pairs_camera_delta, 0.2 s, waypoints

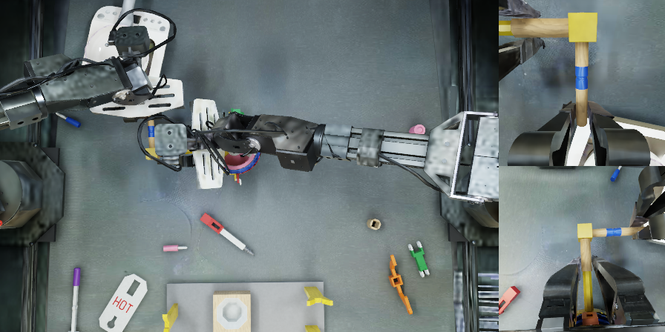R -136 -26 789, -71 10 70, -8 -100 6, 14. L -185 -97 785, -2 5 100, -100 8 -2, 10. Camera 849, 0 -7 -100

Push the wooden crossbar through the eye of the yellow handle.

R: position x=+0 y=+0 z=+0 rotation rx=+0.0 ry=-0.1 rz=+0.0 grip=-11 | L: position x=+1 y=+8 z=-1 rotation rx=-0.2 ry=+0.1 rz=+0.2 grip=-10
